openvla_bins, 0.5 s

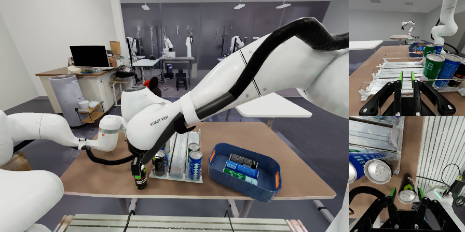R -140 220 589, -6 88 46, 0 46 -89, 72. L -68 102 817, 98 21 -6, -15 46 -87, 26. Camera 569, -1 -88 -47

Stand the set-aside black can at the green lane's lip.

128 132 129 127 126 128 55 128 128 128 128 128 128 75
